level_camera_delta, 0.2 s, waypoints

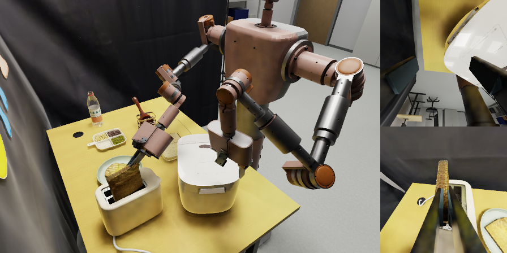R -202 586 616, -57 53 -63, -70 9 71, 4. L 134 562 586, 15 98 15, -69 0 73, 78. Camera 847, 0 56 83, 100 0 0

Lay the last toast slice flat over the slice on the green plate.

R500475499498500500498 L499500502499500501500
